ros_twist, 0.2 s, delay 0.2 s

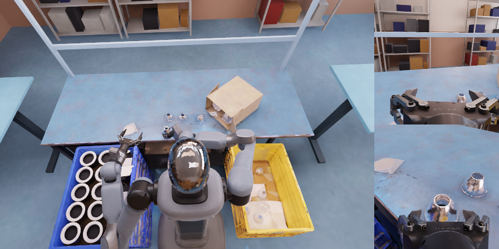R 541 155 29, 59 50 -64, 64 -77 0, 85. L 421 330 250, 94 -26 -23, -27 -96 -1, 103. Camera -197 -2 1298, 53 0 -85, -3 -100 -2

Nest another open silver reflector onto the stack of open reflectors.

right_twist: {linear: {x: -0.024, y: -0.022, z: 0.089}, angular: {x: -0.10, y: 0.09, z: 0.12}}
right_gripper: {position: 0.086}
left_twist: {linear: {x: 0.000, y: 0.000, z: 0.000}, angular: {x: 0.00, y: 0.00, z: 0.00}}
left_gripper: {position: 0.103}
